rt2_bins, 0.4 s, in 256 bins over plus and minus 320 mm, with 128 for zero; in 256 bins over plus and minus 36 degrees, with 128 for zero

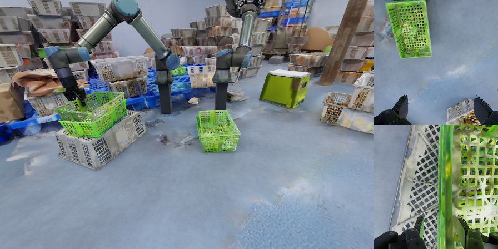R 522 -667 285, 3 15 -99, 13 98 15, 48. L 374 309 720, 46 1 -89, 1 100 2, 87. Camera 1374 49 626, -87 -7 -48, -7 100 -3

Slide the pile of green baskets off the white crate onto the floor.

0 128 128 126 128 128 128 114 128 128 128 128 128 128 0
